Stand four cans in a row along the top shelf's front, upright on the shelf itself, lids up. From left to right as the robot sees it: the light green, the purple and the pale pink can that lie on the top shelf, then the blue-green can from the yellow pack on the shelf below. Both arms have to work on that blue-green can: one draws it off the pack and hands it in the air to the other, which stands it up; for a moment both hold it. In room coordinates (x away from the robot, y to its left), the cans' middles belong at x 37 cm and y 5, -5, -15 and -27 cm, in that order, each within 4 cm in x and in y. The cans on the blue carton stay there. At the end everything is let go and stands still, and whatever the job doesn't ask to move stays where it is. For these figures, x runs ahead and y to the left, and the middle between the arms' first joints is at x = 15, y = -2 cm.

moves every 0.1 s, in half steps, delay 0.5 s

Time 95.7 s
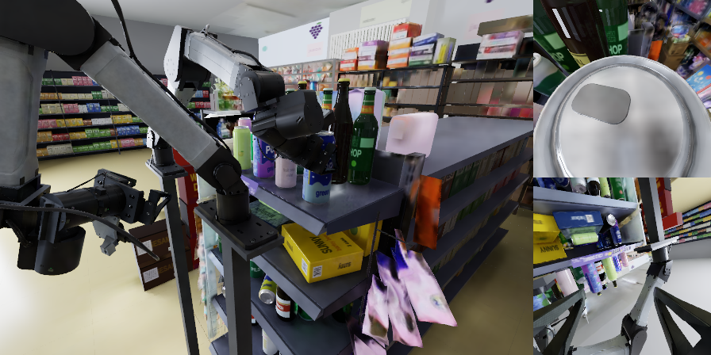C519 R431553377525522594408475531093 L528540389568554550556506418096

L462428450486498483500
L471434466488496484500
L480440472488496484500
L485450478491496484500
L486456480494498485500
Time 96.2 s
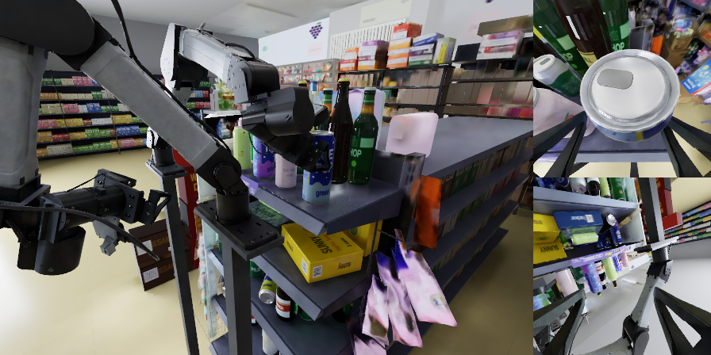C519 R431553377525522594408475531093 L521536385567556550554510417096

L487460482495498487500
L488462484496498489500
L487462482496498489500
L489466481496500489500
L489472481497500490500
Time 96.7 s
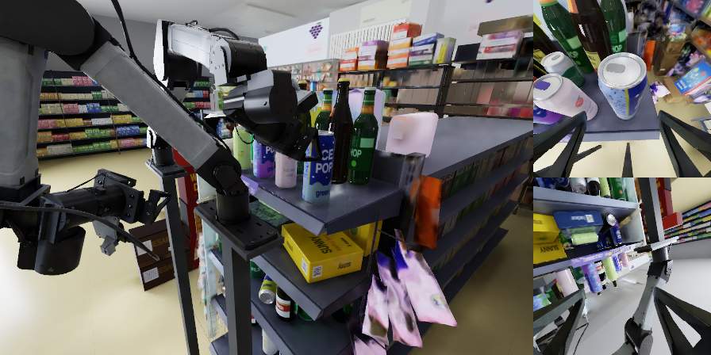C519 R431553377525522594408475531093 L516530381567556549556505417096

L492476486500500491500
L498480488500500491500
L500486491500500491500
L500486491500500493500
L498486492500500493500
